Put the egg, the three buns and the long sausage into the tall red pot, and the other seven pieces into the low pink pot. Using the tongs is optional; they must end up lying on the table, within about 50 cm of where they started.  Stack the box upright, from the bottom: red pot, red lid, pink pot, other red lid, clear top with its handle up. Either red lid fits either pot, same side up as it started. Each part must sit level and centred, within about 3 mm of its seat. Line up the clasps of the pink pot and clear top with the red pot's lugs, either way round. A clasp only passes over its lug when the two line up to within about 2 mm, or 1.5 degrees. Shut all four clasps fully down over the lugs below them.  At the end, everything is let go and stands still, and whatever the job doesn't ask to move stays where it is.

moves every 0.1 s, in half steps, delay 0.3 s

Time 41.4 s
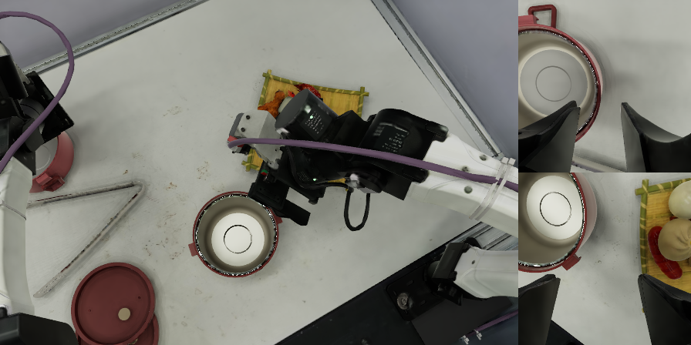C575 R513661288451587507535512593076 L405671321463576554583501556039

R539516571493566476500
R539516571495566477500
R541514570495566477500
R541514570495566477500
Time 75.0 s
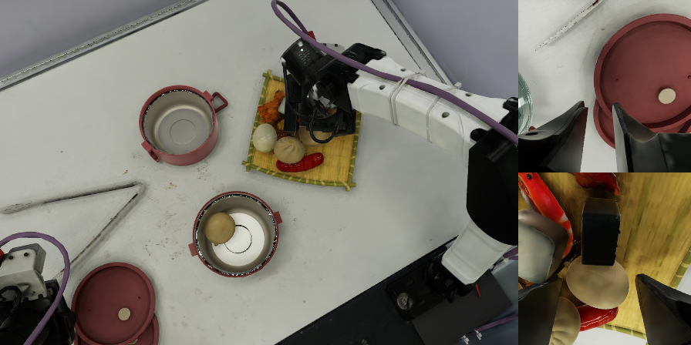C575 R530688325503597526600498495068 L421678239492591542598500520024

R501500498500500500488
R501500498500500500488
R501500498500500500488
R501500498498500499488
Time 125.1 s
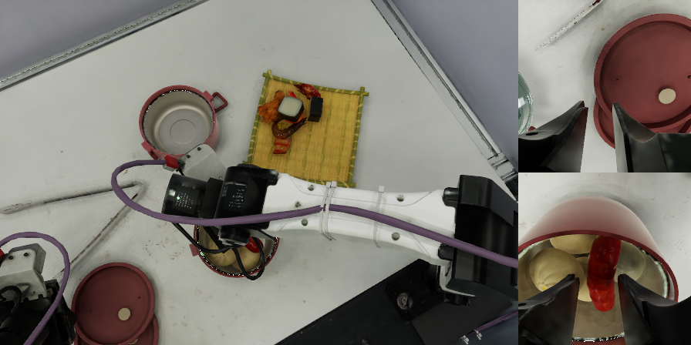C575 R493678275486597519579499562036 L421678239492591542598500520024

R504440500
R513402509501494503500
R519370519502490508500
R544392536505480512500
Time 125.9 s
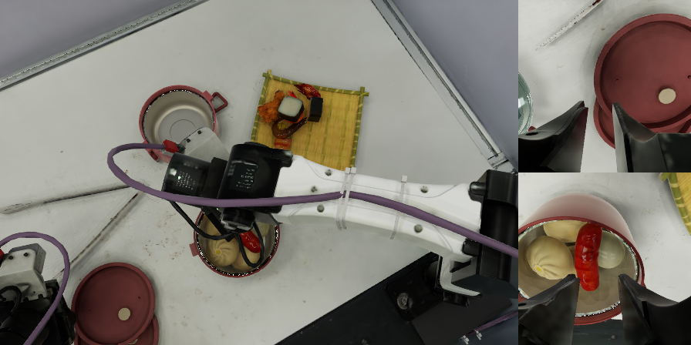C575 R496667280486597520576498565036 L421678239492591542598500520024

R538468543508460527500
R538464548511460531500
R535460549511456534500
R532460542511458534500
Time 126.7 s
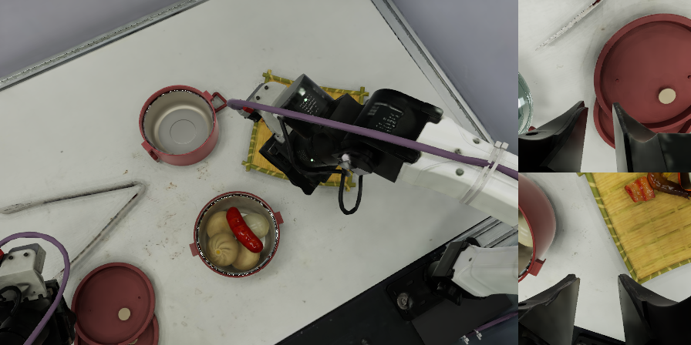C575 R520660297466592521558503581037 L421678239492591542598500520024

R499470511508470523500
R493470508506472522500
R493472505506476522500
R496472507506478519500
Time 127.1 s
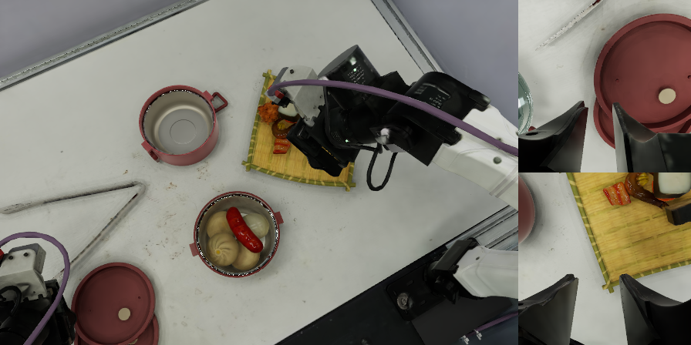C575 R527659304457588520548504588039 L421678239492591542598500520024

R497472505506482519500
R495470502506482519500
R495470502506484519500
R496470503506484519500
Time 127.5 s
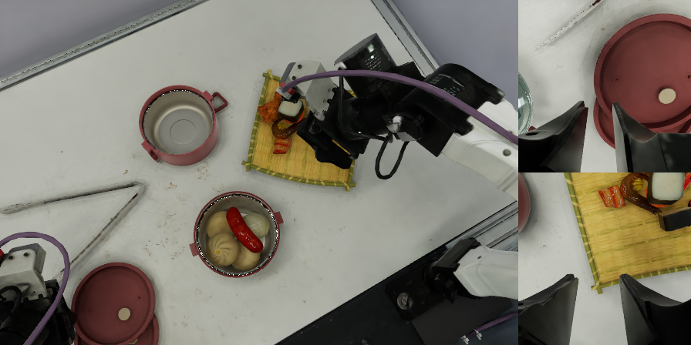C575 R529659306453586517541504591039 L421678239492591542598500520024

R494472499505484516500
R489474494503486515500
R485476490503488515500
R483476489501492514500
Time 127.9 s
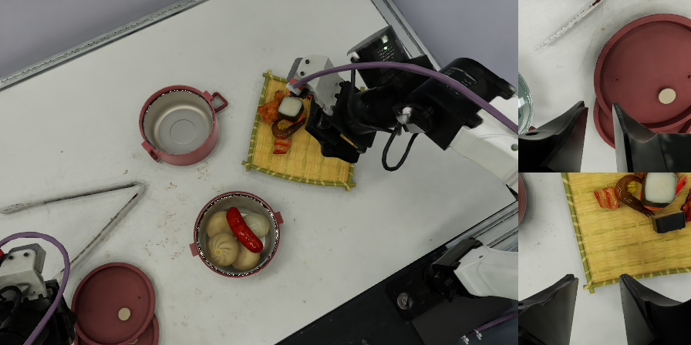C575 R531658308449585516537504593040 L421678239492591542598500520024

R485476490502492513500
R485476490502494513500
R488476493503494511500
R489482494502496508500
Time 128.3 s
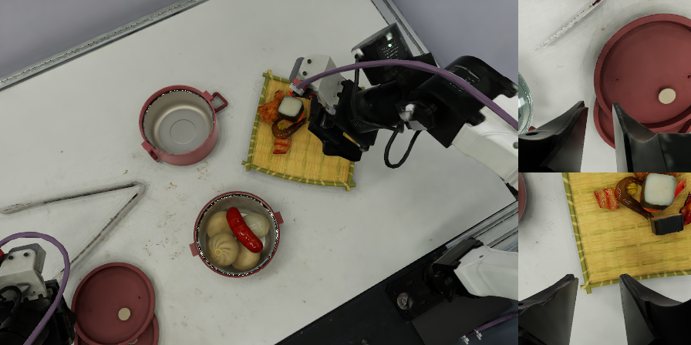C575 R531658308448584515535504594040 L421678239492591542598500520024

R492490498
R495496502
R495498504
R497498505
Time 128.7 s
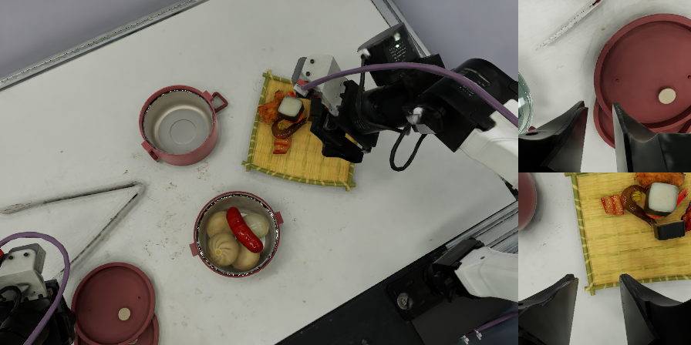C575 R530655307444581515532505595040 L421678239492591542598500520024

R498500504
R500500504
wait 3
L498520508496500500500
L494538515493502501500
L490550518492502502500
L489552517494500503500
L493544512
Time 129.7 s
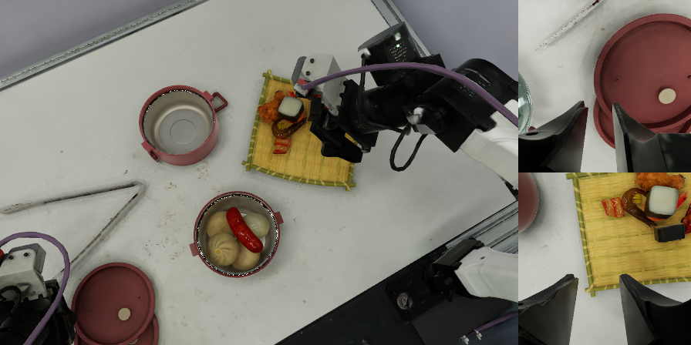C575 R530655307443581515532505595040 L421678239492591541598499520024

L495540509
L497538505
L497538505
L498528504
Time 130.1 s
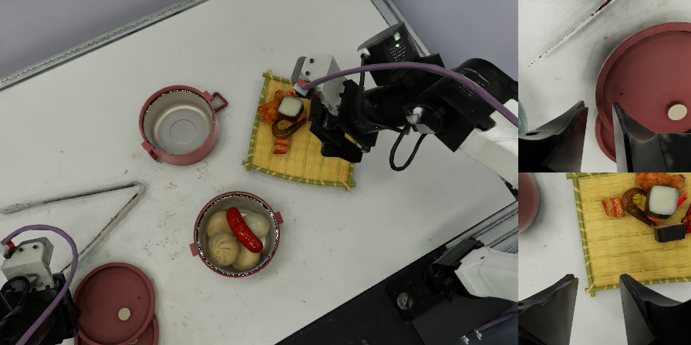C575 R529655307443581514532505595040 L419685240493592538598500519024

L498520504
L499512502
L500510500
L501512498
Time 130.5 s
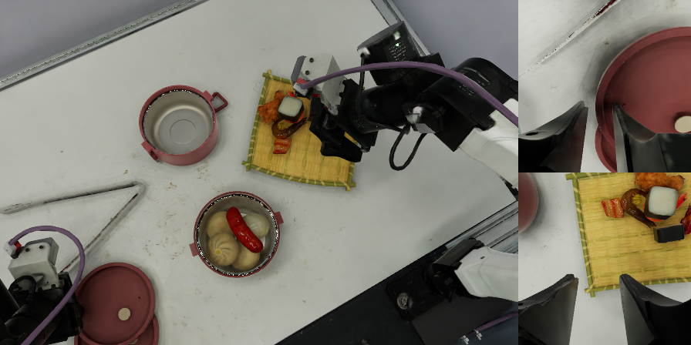C575 R529655307443581515532505595040 L419689241492592538598500519024

L502512496
L504510497
L504506497
L500502500498500499476
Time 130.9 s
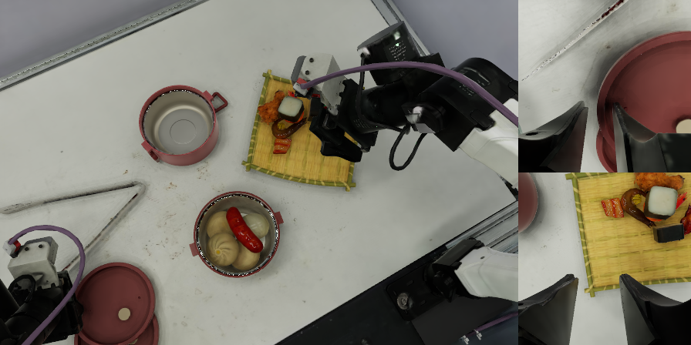C575 R529655307443581515532505595040 L419689241491592539598501519024

L500502500498500499476
L500500500498500499486
L500500500498500499493
L500500500498500499493
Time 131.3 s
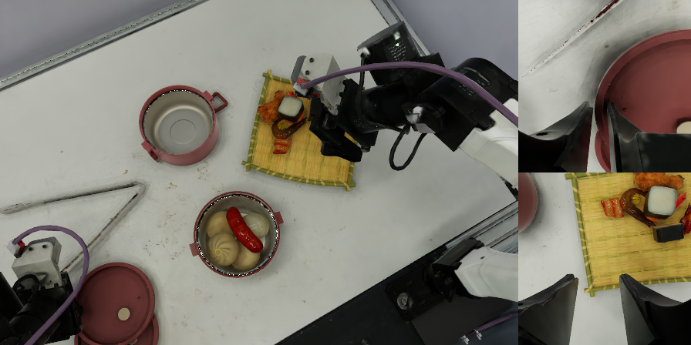C575 R529655307443581515532505595040 L419690241491592538598501519011

L500500500498500499493
L498474499
L498448499
L502420501
L504396505500504500493
L522370514504508502493
L541358518503512499493
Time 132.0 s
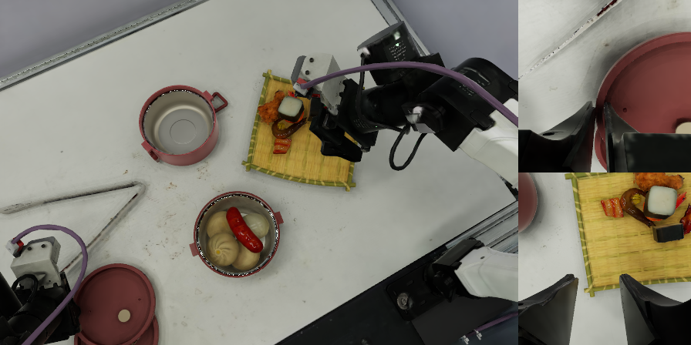C575 R529655307443581515532505595040 L419689241492593537598501520008

L561354522501516498493
L571356520497516496493
L578390520496516495493
L581422519494518494493
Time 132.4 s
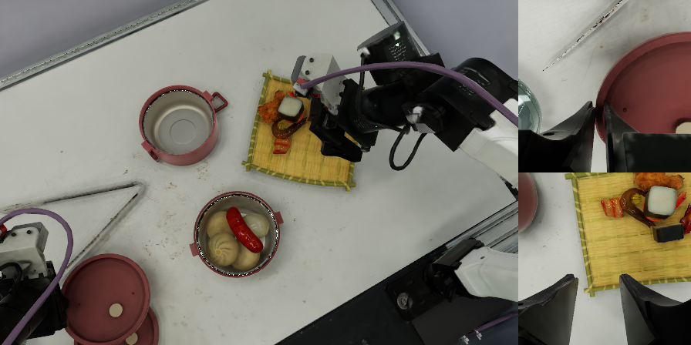C575 R529655307443581515532505595040 L421672246492591540599503515008

L581456519492518493493
L555478507491510495493
L553482515495510497493
L556480526499512497493
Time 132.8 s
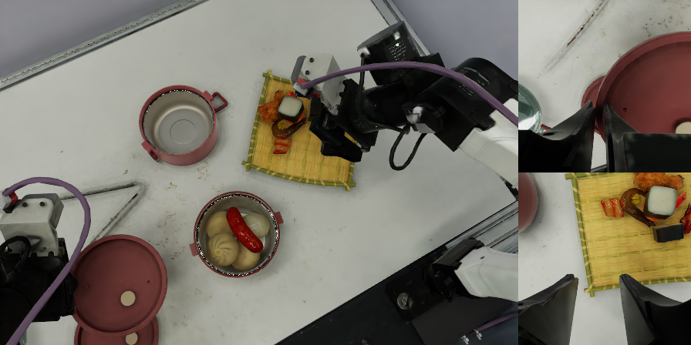C575 R529655307443581515532505595040 L433655254497590543600502503008

L571478541504516497493
L560480537504514497493
L557480538505512498493
L558476545507514499493
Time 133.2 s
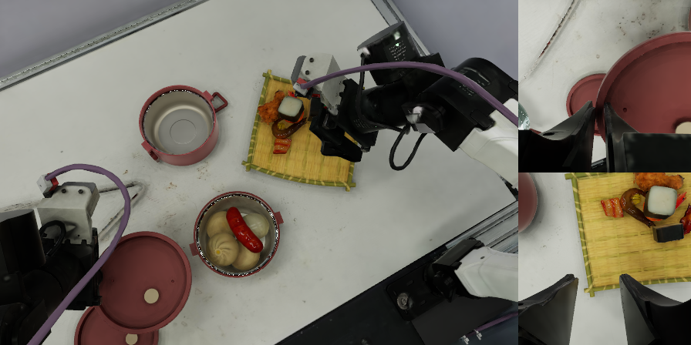C575 R529655307443581515532505595040 L442655257501592539600501494008

L570474556510518499493
L558474548508514498493
L557482547509514496493
L550486546511512497493
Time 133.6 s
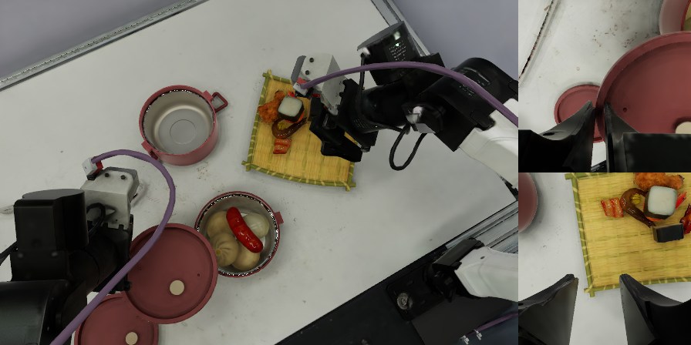C575 R529655307443581515532505595040 L452656262505592538599501485008

L553488549511514497493
L556488548511514497493
L542482541511510497493
L532480538511508497493
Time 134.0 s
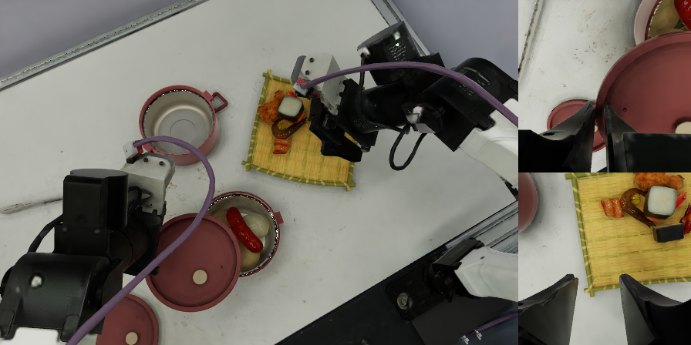C575 R529655307443581515532505595040 L461657267509593537597500476008

L526478532511506497493
L524478531511506497493
L523480529511506497493
L521480528511504497493
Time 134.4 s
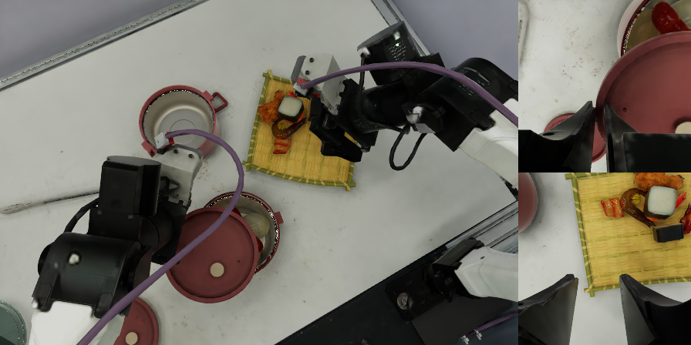C575 R529655307443581515532505595040 L468659271511592536595500470008

L521478528511504497493
L521478528511504497493
L520478527509504496493
L514476524509502496493
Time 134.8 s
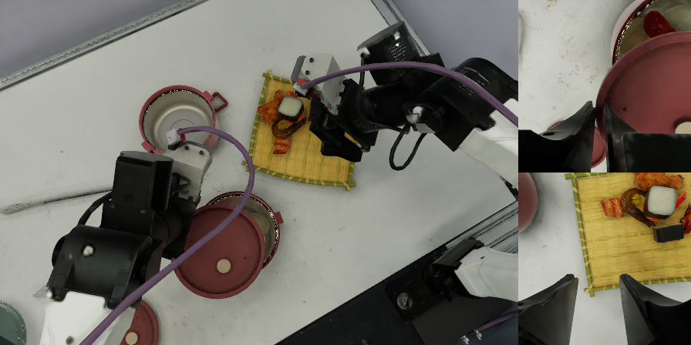C575 R529655307443581515532505595040 L470661273512592537595500468008

L509474521509502496493
L507474517509502496493
L507472517509502496493
L507472517509502496493
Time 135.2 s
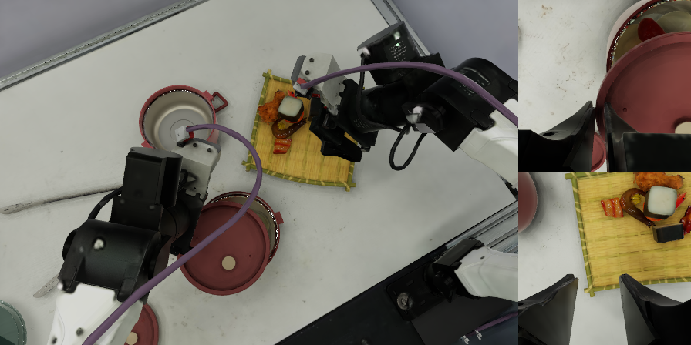C575 R529655307443581515532505595040 L472661274513592537594500466008

L507472517509502496493
L506476515509502496493
L505486507
L504494502
L503496499
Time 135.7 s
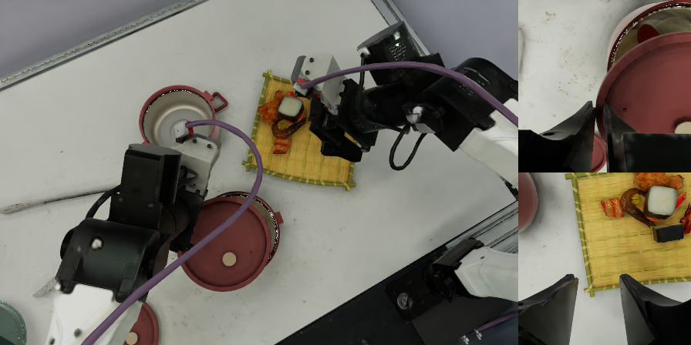C575 R529655307443581515532505595040 L473659276513591539594501466008

L501496498
L501496498
L498496499
L499496497
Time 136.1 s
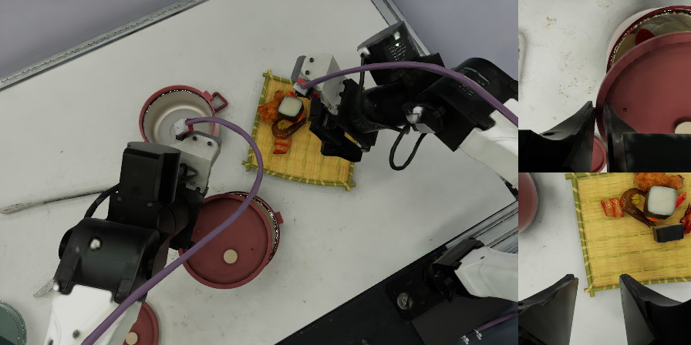C575 R529655307443581515532505595040 L473659277515590540594500466008

L499496497
hold
hold
hold
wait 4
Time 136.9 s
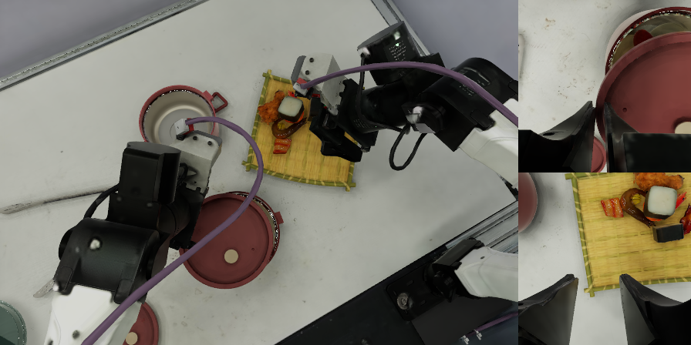C575 R529655307443581515532505595040 L473658277515590540594500466008

L498504499
L498506499
L498506499
L504522505492500502493
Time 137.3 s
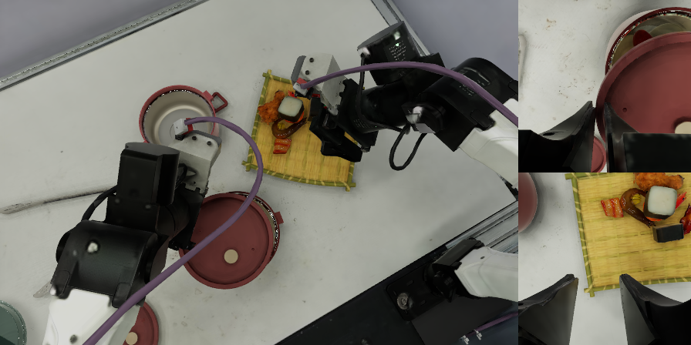C575 R529655307443581515532505595040 L473657277515590541594500466008

L510538510487500502493
L515554515482500504493
L521566520477502504493
L519550515482500504493
L515538510486500501493
L510528507490498501493
L505520507493498501493
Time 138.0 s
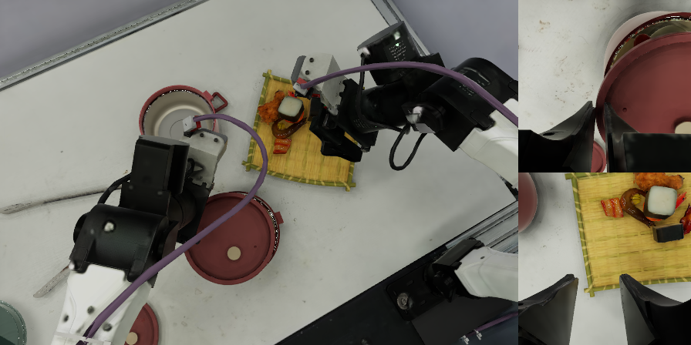C575 R529655307443581515532505595040 L475664279515592536594499465008

L506520506493498501493
L507516508493498501493
L508514511493498501493
L510512515495498502493
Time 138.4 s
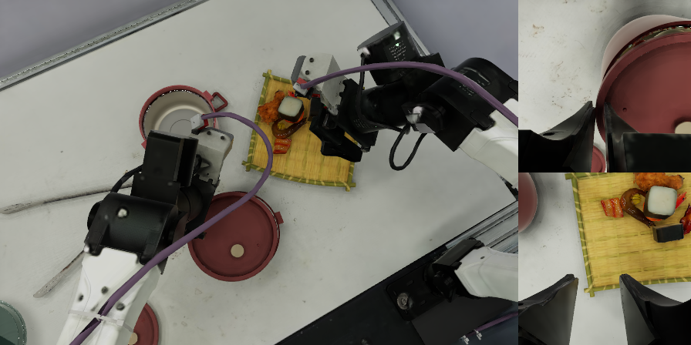C575 R529655307443581515532505595040 L476666280514593533593498464008

L510514515493498501493
L510514510493498501493
L509512509493498501493
L505514503490498501493
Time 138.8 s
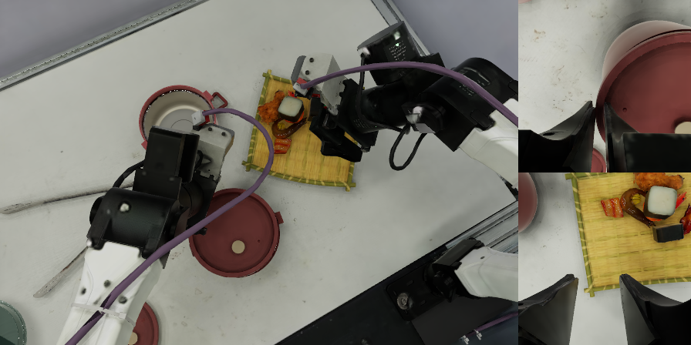C575 R529655307443581515532505595040 L476666281515593534593499464008

L504516500490498501493
L505520496494498499493
L502526492498498499493
L502528488502498496493
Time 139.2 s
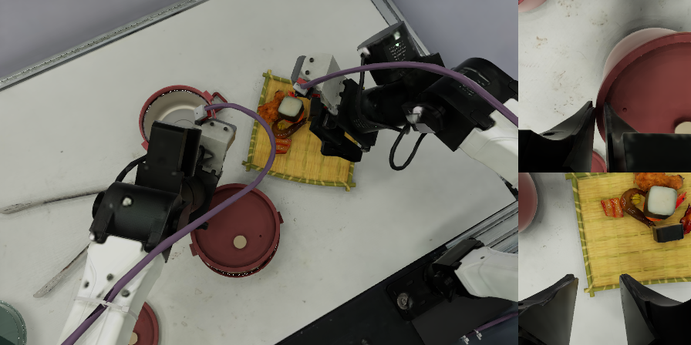C575 R529655307443581515532505595040 L477666283515593535593499464008

L501526485505498496493
L501516485507498495493
L500520487507496495493
L500522488
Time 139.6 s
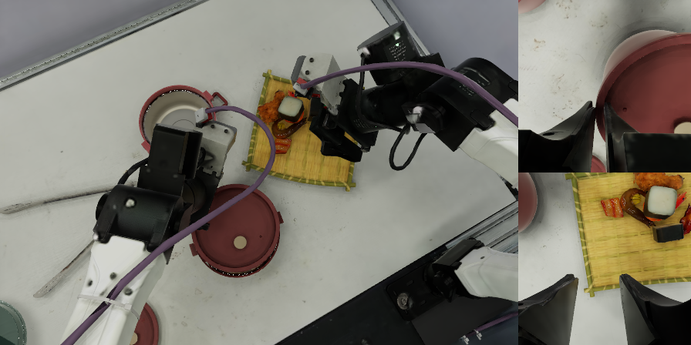C575 R529655307443581515532505595040 L477668283515592536593499464008

L500522491
L500522491494496499493
L499520493494496499493
L499520493494496499493
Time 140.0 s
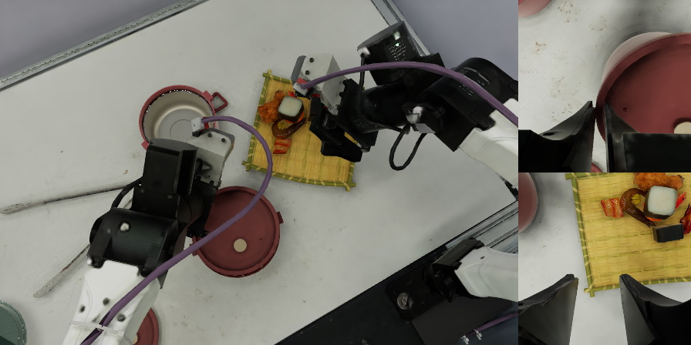C575 R529655307443581515532505595040 L477668282517589542593499463008

L499522493494496499493
L499518493493496501493
L499518493493498501493
L497514494493498501493
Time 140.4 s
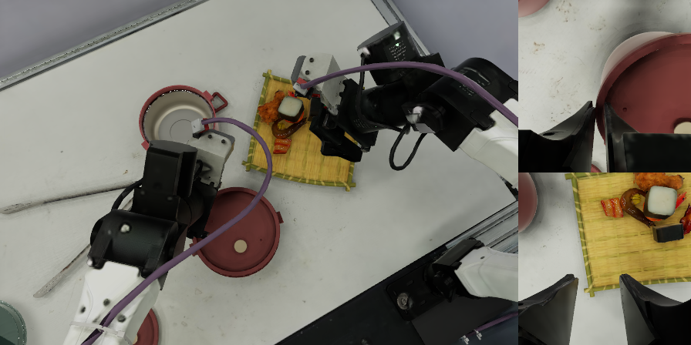C575 R529655307443581515532505595040 L477669282518589542593499463008

L497514494493498501493
L498514495495498502493
L499514493495500502493
L498514495495500502493
L496514495
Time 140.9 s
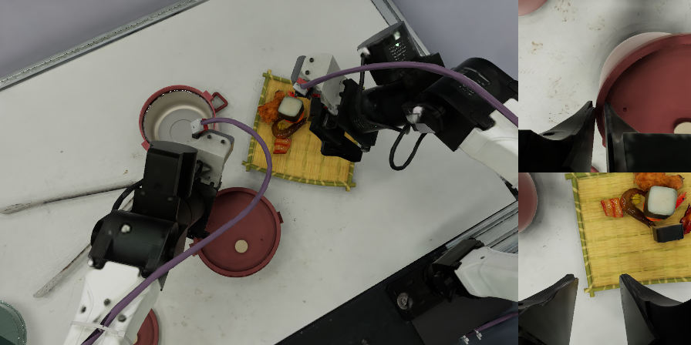C575 R529655307443581515532505595040 L477669282518589542593498464008

L496512495
L498510495
L498496495
L498480495
L499466490
L499452486
L503438481
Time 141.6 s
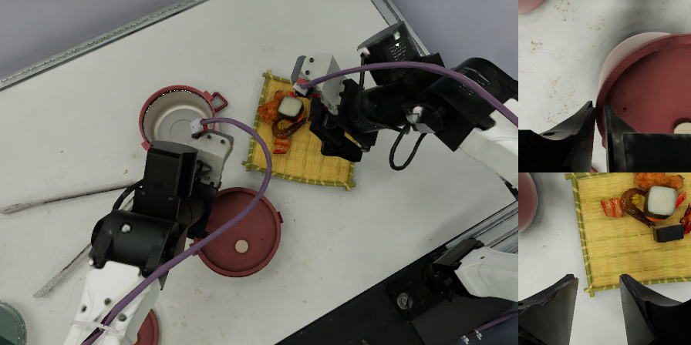C575 R529655307443581515532505595040 L477669282518589542594498465008

L504428480
L506426472507500499493
L507418467509502500493
L507418479513502498493
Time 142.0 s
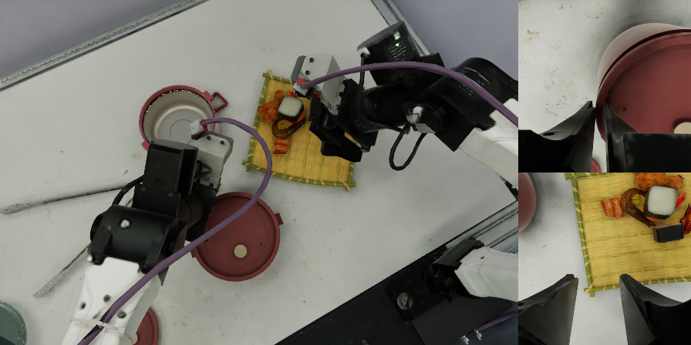C575 R529655307443581515532505595040 L477669279517591537594497465008

L504426493515500497493
L503436504517500498493
L502444508517500498493
L503444511517500498493
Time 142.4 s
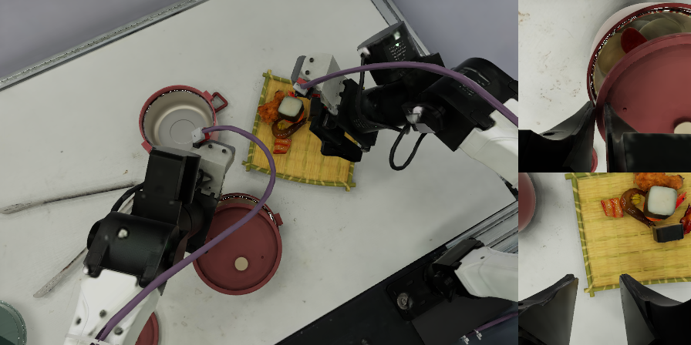C575 R529655307443581515532505595040 L477666274516593533594496465008

L503442511517500498493
L503446511517500498493
L503458511514500499493
L502480505507500499493
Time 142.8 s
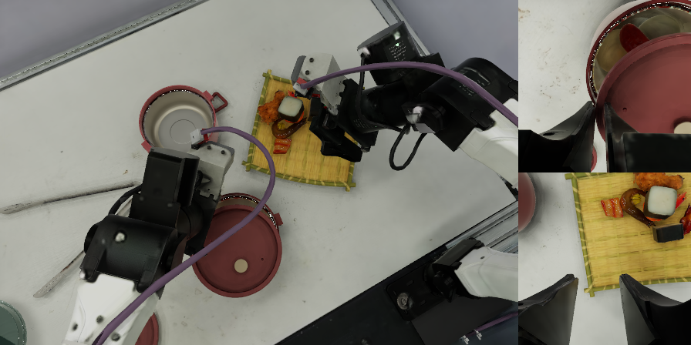C575 R529655307443581515532505595040 L477664274517593534594496465008

hold
L501512503
L499512502
L501512503
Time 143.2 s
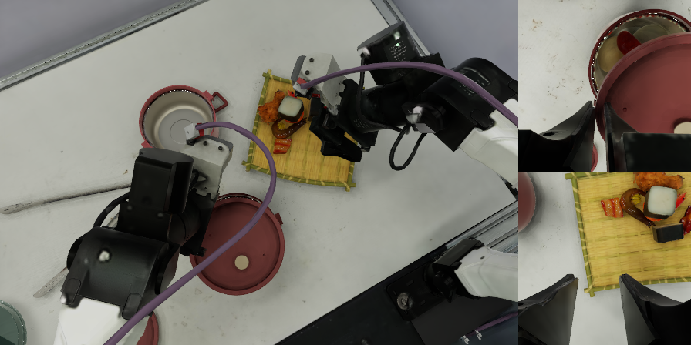C575 R529655307443581515532505595040 L478657275518589541593497465008

L501512503
L501512503
L501510503
L499508502
L500504500
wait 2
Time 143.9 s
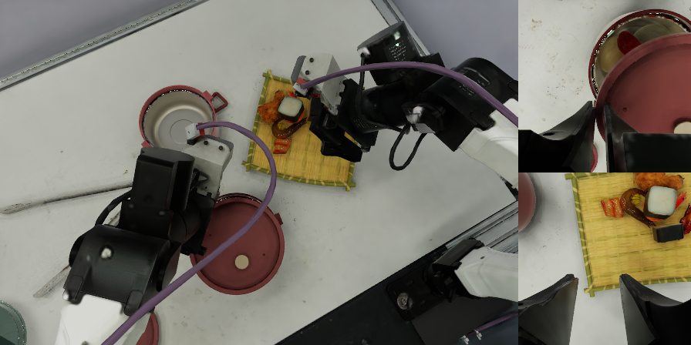C575 R529655307443581515532505595040 L478658275518590540594497465008

hold
L495516509494500503493
L491530516485500506493
L486544522479498509493
L481552519474498511493
L482536504479500509493
L482524499485500508493
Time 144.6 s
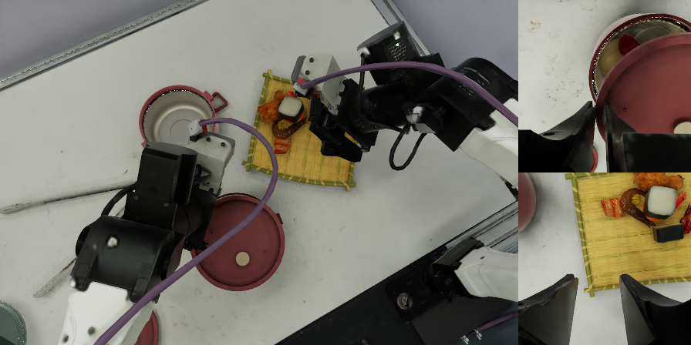C575 R529655307443581515532505595040 L478660277517591538594497465008

L485516499490500506493
L486508501495502504493
L487508500495502504493
L488504500
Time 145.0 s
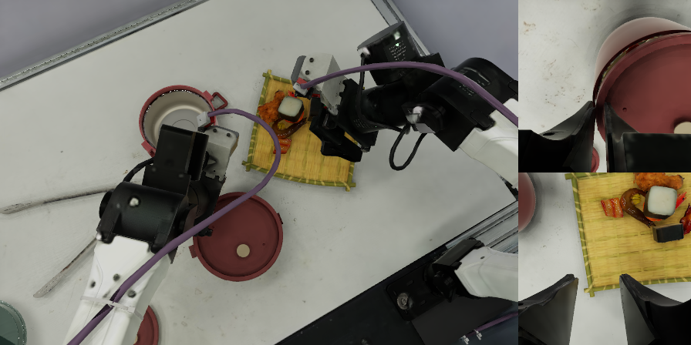C575 R529655307443581515532505595040 L478667279513595529594497466008

L489500503
L490500506
L493498505
L493498508
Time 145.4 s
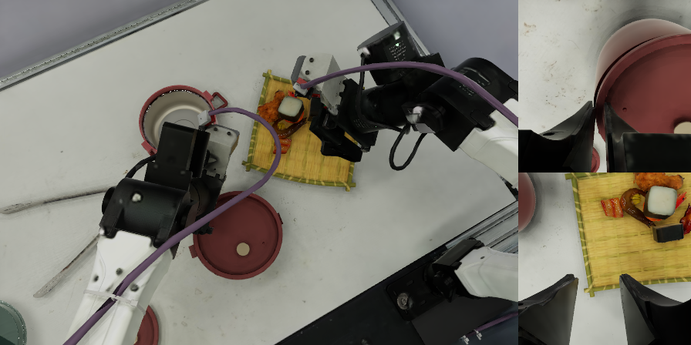C575 R529655307443581515532505595040 L478668280512595528594498466008

L495498509
L495500509
L494502506
L494504503503502499493
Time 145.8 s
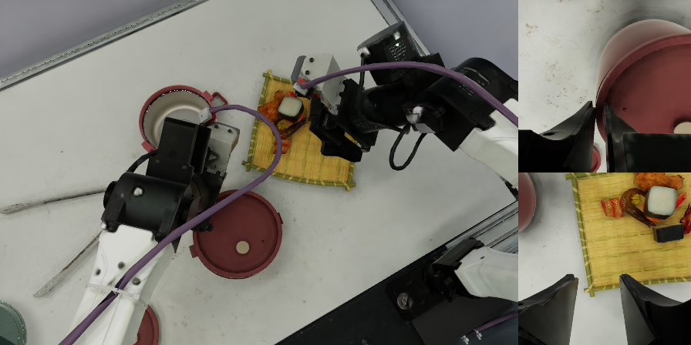C575 R529655307443581515532505595040 L478668281512596527594498466008

L493508501508502498493
L492510498511502497493
L491512495516502495493
L490506497517502493493
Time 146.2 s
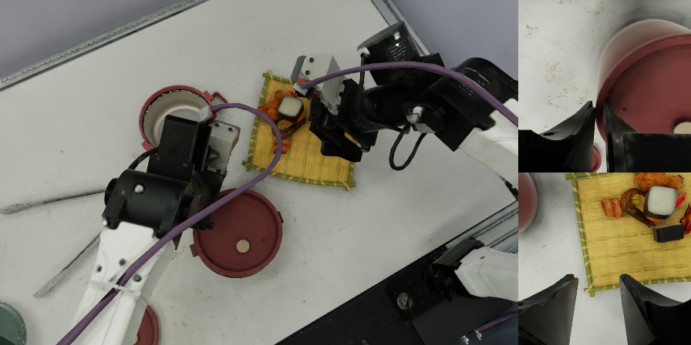C575 R529655307443581515532505595040 L478668281512596527594498466008

L490510497515502494493
L490510497509502496493
L492510498
L490510497
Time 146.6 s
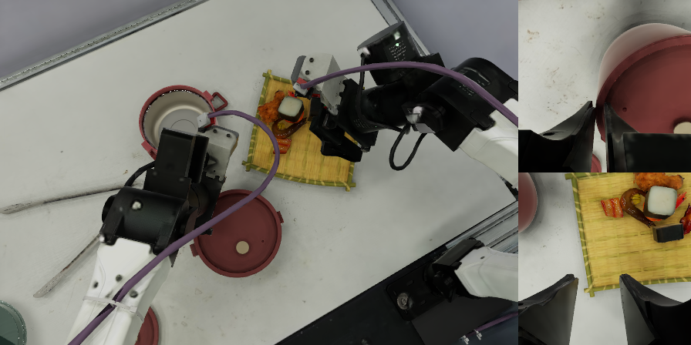C575 R529655307443581515532505595040 L477669281513593534594499466008

L491510495
L491510495
L491510495
L493510496
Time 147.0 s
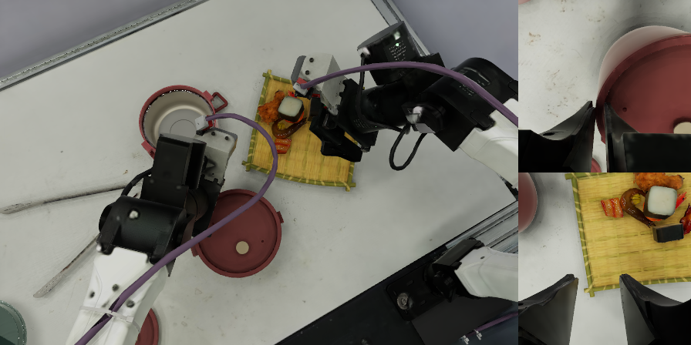C575 R529655307443581515532505595040 L477669281514592536594499466008

L493510496
L493510496
L494510494
L494510494
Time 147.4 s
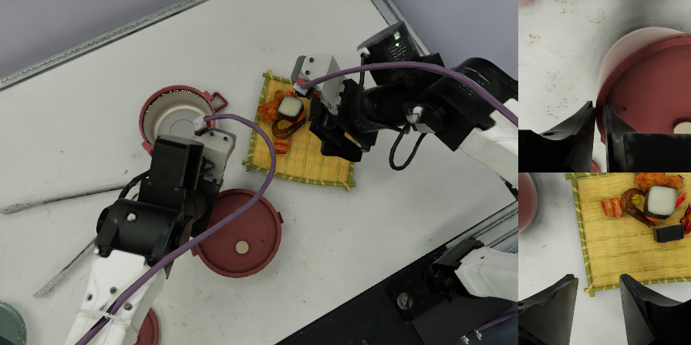C575 R529655307443581515532505595040 L477669281515592537594498466008

L494506494
L494500494
L494500494496500503514
L494500494496500503513
L494500494496500503512
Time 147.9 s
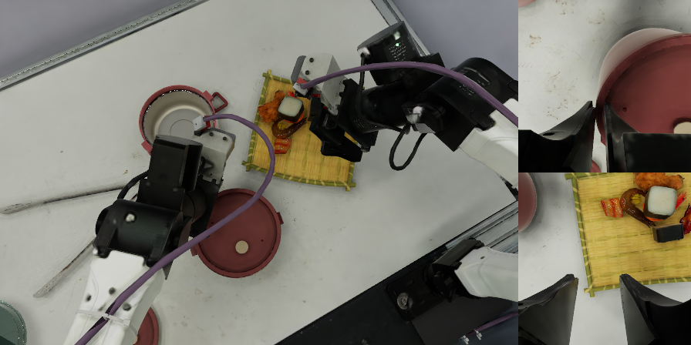C575 R529655307443581515532505595040 L477669281516591538594498466008

L494500494
L494500494
L494500494
L496470495
